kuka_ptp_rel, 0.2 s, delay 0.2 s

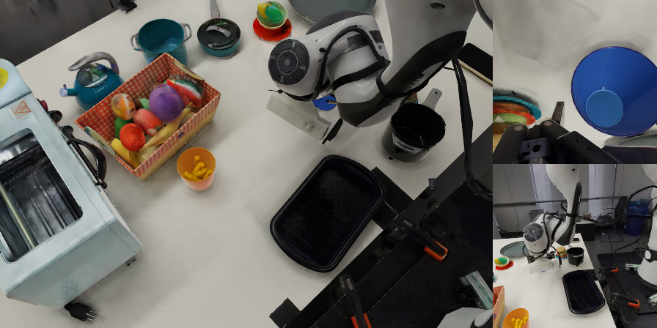R joints -12 36 -3 -121 -84 148 140, 541 -226 50, 13 -61 -78, 97 23 -1, 88. Camera 224 286 766, 35 -29 -89, -64 -77 -1

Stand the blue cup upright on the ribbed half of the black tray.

PTP_REL {A1 -0.01, A2 0.64, A3 -0.16, A4 0.46, A5 -0.21, A6 0.14, A7 0.11}
